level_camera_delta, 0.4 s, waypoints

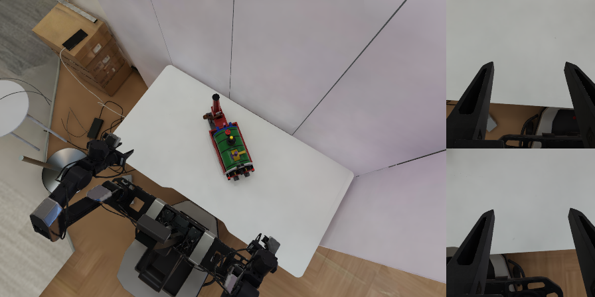R 166 1051 -83, 41 73 56, 81 0 -59, 59. L -410 1048 285, 33 73 60, 88 0 -48, 59. Camera 1323, 0 97 26, 100 0 0

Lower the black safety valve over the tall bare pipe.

R499502499500500501501 L494506495499499501501
